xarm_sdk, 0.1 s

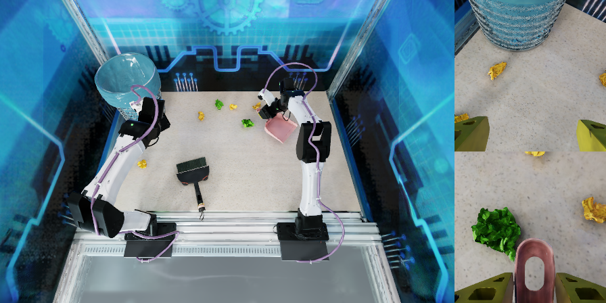R 549 -177 100, 35 52 -78, 79 -61 -5, 24. L 358 280 268, 68 27 -69, 47 -87 12, 56. Camera -171 -9 967, 50 1 -87, 0 -100 -1
right.set_servo_cartesian([549.0, -176.9, 99.9, -176.5, -38.3, 50.3])
right.set_gripper_position(221)
left.set_servo_cartesian([358.0, 280.0, 267.9, 169.7, -45.8, 35.7])
left.set_gripper_position(510)

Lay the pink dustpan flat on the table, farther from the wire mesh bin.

right.set_servo_cartesian([569.2, -204.7, 99.5, -179.9, -39.1, 52.6])
right.set_gripper_position(0)
left.set_servo_cartesian([325.2, 264.4, 231.3, 174.6, -38.6, 31.7])
left.set_gripper_position(512)
